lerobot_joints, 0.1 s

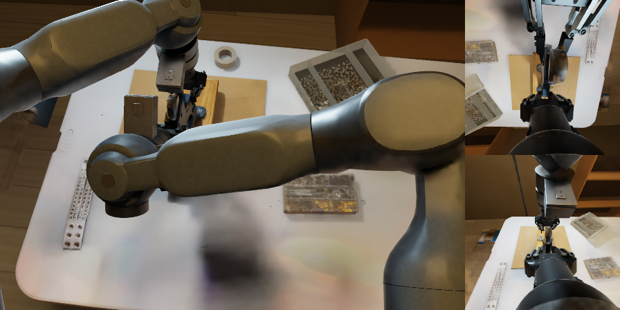R joints -137 -90 103 97 152 14 82, 513 115 209, 64 -6 -76, -4 -100 4, 28. L joints 133 73 -84 -66 4 -45 55, 616 108 145, 11 2 -99, 3 100 2, 19. Camera 121 -19 925, 43 2 -90, 5 -100 0
{"right_j1.pos": -136.8, "right_j2.pos": -89.9, "right_j3.pos": 102.9, "right_j4.pos": 96.5, "right_j5.pos": 152.0, "right_j6.pos": 13.7, "right_j7.pos": 81.7, "right_grip.pos": 27, "left_j1.pos": 132.6, "left_j2.pos": 72.7, "left_j3.pos": -84.1, "left_j4.pos": -65.7, "left_j5.pos": 3.6, "left_j6.pos": -45.2, "left_j7.pos": 54.7, "left_grip.pos": 18}

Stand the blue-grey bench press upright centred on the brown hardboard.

{"right_j1.pos": -136.7, "right_j2.pos": -89.9, "right_j3.pos": 103.0, "right_j4.pos": 96.6, "right_j5.pos": 151.8, "right_j6.pos": 13.8, "right_j7.pos": 81.5, "right_grip.pos": 0, "left_j1.pos": 132.4, "left_j2.pos": 72.6, "left_j3.pos": -84.3, "left_j4.pos": -65.7, "left_j5.pos": 3.8, "left_j6.pos": -44.8, "left_j7.pos": 54.7, "left_grip.pos": 0}
